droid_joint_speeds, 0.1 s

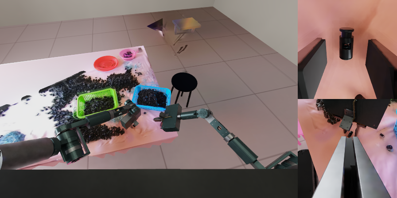R joints -80 72 58 -88 64 55 -61, 475 -47 198, 20 76 -62, 97 -25 0, 0. L joints -119 -106 147 -33 -18 64 81, 529 118 14, -1 0 -100, -77 64 1, 34. Torso joints 115. Base. Camera 109 1 911, 59 0 -80, 0 -100 0

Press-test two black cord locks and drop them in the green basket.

[0.00, 0.00, 0.00, 0.00, 0.00, 0.00, 0.00, 1.00, 0.00, -0.01, 0.00, 0.03, 0.00, -0.02, 0.01, 0.78, 0.000, 0.000, 0.000, 0.00]
